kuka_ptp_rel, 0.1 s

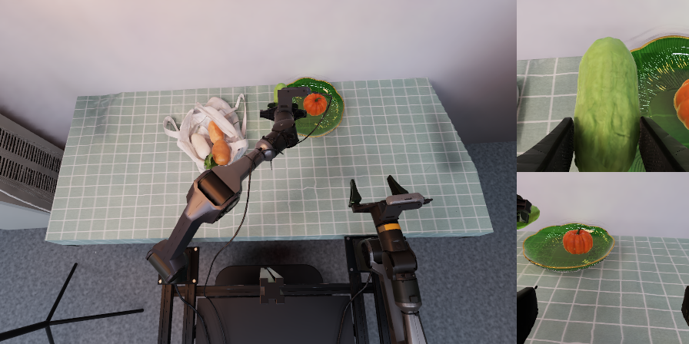R joints 1 0 1 -3 17 1, 182 -287 179, 97 4 -24, 5 -100 3, 98. L joints -48 133 -108 52 42 -77, 479 -61 120, 76 -4 -64, -6 -100 -1, 42. Camera -11 36 941, 30 -1 -95, -6 -100 -1

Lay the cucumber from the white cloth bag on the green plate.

L: PTP_REL {A1 -0.22, A2 1.17, A3 -1.44, A4 -0.47, A5 -0.41, A6 1.07}
L: GRIP(0.0)
